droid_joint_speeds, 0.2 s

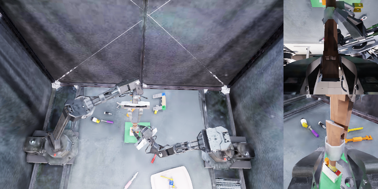R joints 6 22 30 -113 54 145, 105 31 115, 67 69 -28, 72 -70 0, 30. L joints 33 34 -29 -41 108 -64, 115 33 209, -72 -1 -69, 2 -100 0, 24. Camera -214 17 1256, 43 -1 -90, 2 -100 3

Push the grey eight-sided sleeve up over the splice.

[0.01, 0.00, 0.00, 0.00, 0.00, -0.01, 0.61, 0.00, -0.01, 0.01, 0.01, -0.01, 0.01, 1.00]
